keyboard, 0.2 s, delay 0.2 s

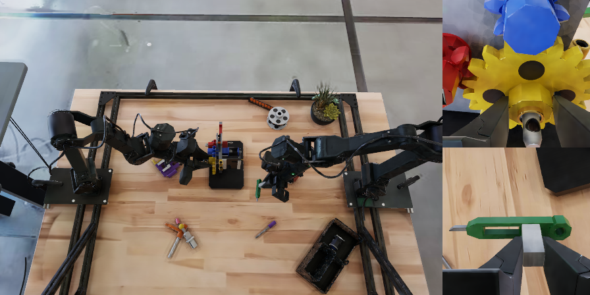R 137 936 290, -56 81 -18, 17 32 93, 12. L -44 956 377, 92 38 -8, -2 -16 -99, 26. Camera 1030, 0 91 41, 100 0 0

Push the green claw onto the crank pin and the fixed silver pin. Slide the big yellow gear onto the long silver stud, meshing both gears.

R> a4 f1 w8 i1 j3 x12 L> x26
